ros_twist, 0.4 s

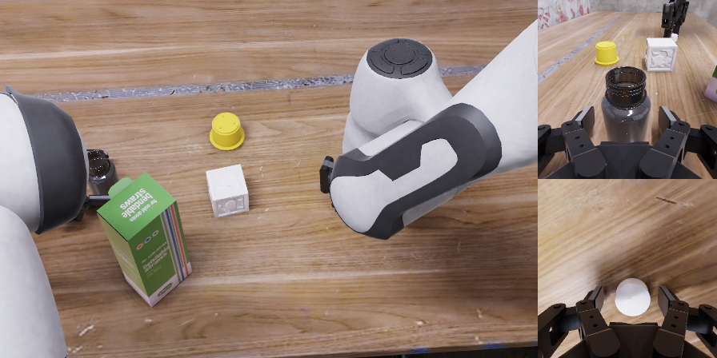R 500 -80 16, 0 0 -100, -46 -89 0, 60. L 580 300 27, 15 -91 -38, -99 -17 0, 70. Camera 23 97 872, 54 -4 -84, -8 -100 0

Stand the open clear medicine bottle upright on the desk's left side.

right_twist: {linear: {x: 0.000, y: 0.000, z: 0.143}, angular: {x: 0.01, y: 0.00, z: 0.00}}
right_gripper: {position: 0.085}
left_twist: {linear: {x: -0.018, y: 0.106, z: 0.084}, angular: {x: 0.01, y: -0.01, z: 0.00}}
left_gripper: {position: 0.085}
